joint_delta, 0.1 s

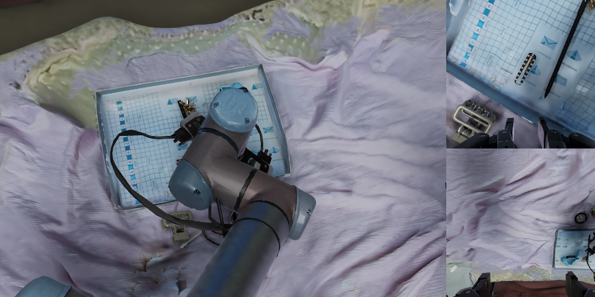R joints 45 -127 111 -94 -69 -40, 375 -333 456, 48 2 -88, 0 100 2, 88. L joints 51 -60 94 -116 -85 112, 560 29 81, -7 16 -98, 49 -85 -18, 32. Camera 126 94 1396, 36 -8 -93, -21 -98 0

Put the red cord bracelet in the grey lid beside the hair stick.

L454466550510504306501
